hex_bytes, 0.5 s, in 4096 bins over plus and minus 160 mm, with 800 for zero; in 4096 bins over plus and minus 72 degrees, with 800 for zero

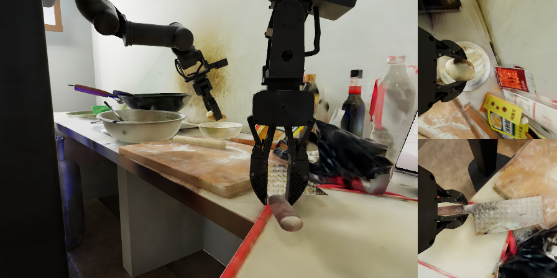R 101 162 418, 0 100 0, 99 0 -13, 28. L 30 123 1160, 42 90 9, 21 0 -98, 61. Camera 208, 0 18 98, 100 0 0

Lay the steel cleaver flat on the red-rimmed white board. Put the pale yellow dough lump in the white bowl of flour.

397AC27B87F580580DFFF82B79E860800800800A81
